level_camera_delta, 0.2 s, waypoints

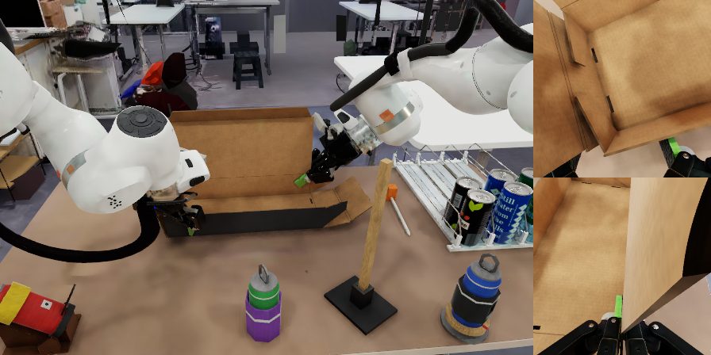R 88 520 844, -78 62 -9, -14 -3 99, 4. L -208 523 660, -8 90 42, 96 19 -23, 84. Camera 564, 0 52 86, 100 0 0

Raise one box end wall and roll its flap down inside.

R500502495499498500496 L507500505500501505500
